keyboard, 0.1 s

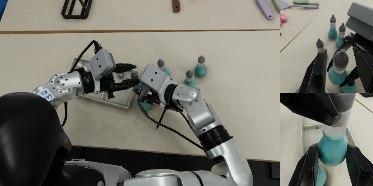R -120 656 296, -82 37 44, 48 1 88, 30. L -120 588 297, 87 40 31, 34 -1 -94, 33. Camera 742, -16 91 38, 98 18 0

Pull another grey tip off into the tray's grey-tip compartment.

R> f1 x30 L> f1
